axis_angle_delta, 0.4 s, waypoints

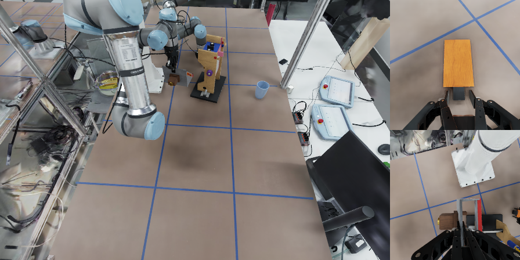R 241 -207 266, 0 4 -100, 27 96 4, 7. L 414 205 15, 12 20 -97, 86 -51 0, 56. Camera 414 -1141 1008, -3 58 -82, 100 6 0

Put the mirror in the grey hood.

right position: 0.0 0.0 0.0; gripper: 0.0
left rotation: -0.13 -0.11 -0.98 0.1; gripper: 1.4
